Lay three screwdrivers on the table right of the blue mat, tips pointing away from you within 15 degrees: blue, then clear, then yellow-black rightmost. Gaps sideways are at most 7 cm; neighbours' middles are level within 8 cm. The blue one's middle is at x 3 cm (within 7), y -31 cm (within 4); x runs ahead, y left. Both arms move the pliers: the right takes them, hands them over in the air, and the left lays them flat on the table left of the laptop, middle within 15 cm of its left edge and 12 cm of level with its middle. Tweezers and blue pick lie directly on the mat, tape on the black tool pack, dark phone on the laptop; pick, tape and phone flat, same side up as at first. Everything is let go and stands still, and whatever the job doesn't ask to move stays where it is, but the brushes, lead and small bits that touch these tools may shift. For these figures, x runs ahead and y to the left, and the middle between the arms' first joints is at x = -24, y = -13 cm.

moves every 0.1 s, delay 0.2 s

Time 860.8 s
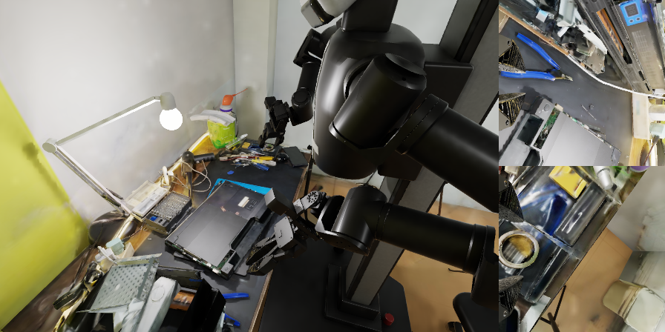C537 R524671515489590542596500526061e573560530 L499654345429569485492514599022e602572303

hold
R502489496
R504478491
R512478490496501500500
R521484493491502499500
R531492498487503497500
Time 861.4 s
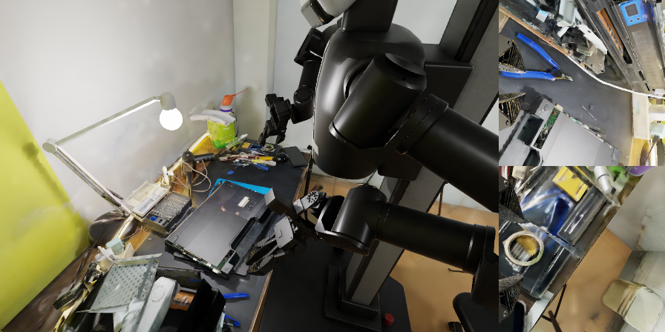C537 R526665512489591541596500526061e579557531 L499654345429569485492514599022e602572303

R532496501485503497500
R519497504491503498500
R515497505492503499500
R518498501490502499500
